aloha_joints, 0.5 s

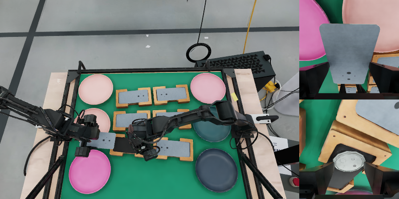R joints 6 130 99 -35 -7 -13, -76 58 36, -15 39 -91, -93 -36 0, 53. L joints -21 54 35 -47 -7 -15, -60 258 102, -4 -42 -91, 100 -9 -1, 73. Camera -274 -6 989, 42 1 -91, -1 -100 -2
[-0.364, 0.946, 0.612, -0.818, -0.116, -0.265, 0.92, 0.109, 2.275, 1.733, -0.615, -0.117, -0.234, 0.67]

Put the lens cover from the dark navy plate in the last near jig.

[-0.364, 0.946, 0.612, -0.818, -0.116, -0.265, 0.42, 0.109, 2.276, 1.730, -0.611, -0.117, -0.234, 0.86]
